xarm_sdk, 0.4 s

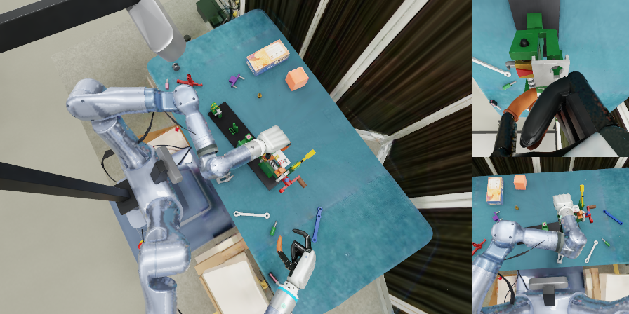R 302 -358 301, 10 100 0, 100 -10 0, 39, tips -39 91 118, -59 124 141, -43 77 79, -57 76 66, -73 78 56. L 440 -110 199, 8 -50 -86, 99 11 3, 35, tips 14 92 122, 35 128 142, 30 83 80, 44 81 69, 59 84 56. Camera 197 -224 1051, 12 20 -97, 87 -50 0
right.set_servo_cartesian([301.7, -357.8, 301.1, 3.8, -89.8, -99.5])
right.set_gripper_position(333)
right.move_thumb(-38.6, 90.8, 118.3)
right.move_index(-58.9, 123.9, 141.2)
right.move_middle(-42.6, 77.1, 78.7)
right.move_ring(-56.9, 76.2, 66.1)
right.move_little(-72.6, 78.1, 56.4)
left.set_servo_cartesian([440.5, -110.3, 199.4, 178.1, 30.2, 95.4])
left.set_gripper_position(290)
left.move_thumb(14.1, 92.1, 121.9)
left.move_index(34.8, 127.6, 142.2)
left.move_middle(30.0, 83.5, 79.7)
left.move_ring(44.4, 81.4, 69.3)
left.move_little(58.5, 84.3, 56.3)

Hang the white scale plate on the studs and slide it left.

right.set_servo_cartesian([301.6, -357.8, 300.9, 35.7, -89.8, -131.3])
right.set_gripper_position(358)
right.move_thumb(-38.6, 90.9, 118.1)
right.move_index(-58.9, 123.5, 141.1)
left.set_servo_cartesian([433.9, -111.1, 202.4, 179.3, 30.0, 96.0])
left.set_gripper_position(0)
left.move_thumb(14.2, 91.7, 122.3)
left.move_index(34.8, 127.2, 142.1)
